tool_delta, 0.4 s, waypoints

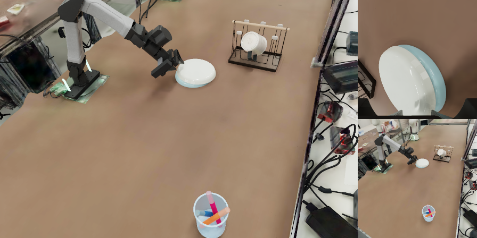R -71 704 952, 59 81 4, -81 59 -2, 47. Camera 768, -7 75 66, 100 10 0

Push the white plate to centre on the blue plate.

R504519506492501499499
